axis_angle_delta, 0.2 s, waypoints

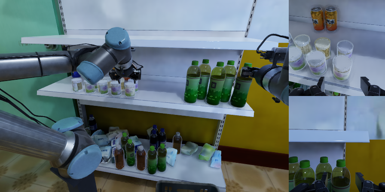R 429 -117 758, 97 24 -7, 25 -97 0, 56. L 294 398 666, 61 38 -70, 52 -85 0, 71. Camera -292 -57 908, 78 48 -40, 52 -86 -1

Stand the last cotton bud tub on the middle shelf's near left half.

right position: 0.0 0.0 0.0; rotation: 0.74 -0.66 -0.09 0.1; gripper: 5.6
left position: -2.1 -0.8 1.4; rotation: -0.21 -0.96 -0.17 0.3; gripper: 7.2
